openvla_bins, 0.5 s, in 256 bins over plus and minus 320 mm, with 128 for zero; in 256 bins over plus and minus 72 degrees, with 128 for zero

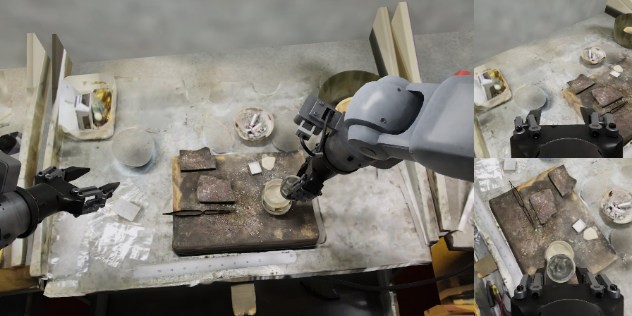R 108 53 804, -26 34 90, 44 -79 42, 46. L -237 35 750, 34 -20 92, 89 38 -25, 64. Camera 864, -4 -48 -87

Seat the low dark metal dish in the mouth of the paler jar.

127 128 129 130 125 129 0 127 128 128 128 128 127 181
